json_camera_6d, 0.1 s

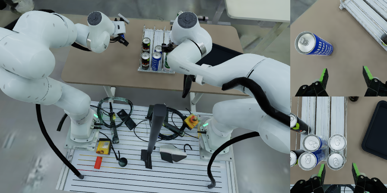R 157 -245 924, 2 8 100, 100 5 -2, 62. L -156 -366 1073, 20 -4 98, 77 62 -13, 84. Camera 907, 1 -43 -90
{"right": {"position": [0.157, -0.245, 0.924], "rotation": [0.053, -0.995, 0.083, 0.998, 0.052, -0.022], "gripper": 0.062}, "left": {"position": [-0.156, -0.366, 1.073], "rotation": [0.600, -0.785, -0.151, 0.775, 0.618, -0.134], "gripper": 0.084}}

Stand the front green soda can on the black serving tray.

{"right": {"position": [0.152, -0.241, 0.922], "rotation": [0.060, -0.994, 0.086, 0.998, 0.058, -0.024], "gripper": 0.061}, "left": {"position": [-0.156, -0.366, 1.073], "rotation": [0.600, -0.785, -0.151, 0.775, 0.618, -0.134], "gripper": 0.084}}
